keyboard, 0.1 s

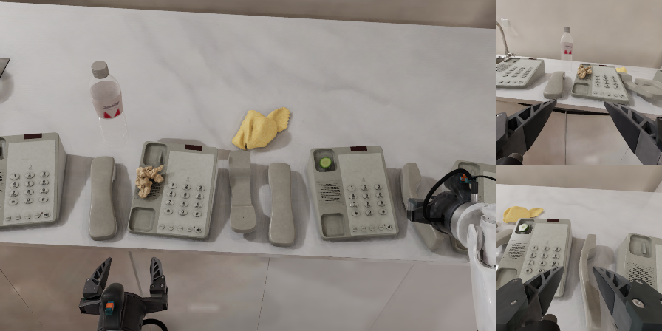R 388 770 555, -12 66 74, 99 1 15, 45. L -179 816 420, -3 18 98, 100 -6 4, 76. Camera 862, 4 77 63, 100 -5 0

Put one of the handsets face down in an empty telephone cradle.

R> d2 w1 k1 x1
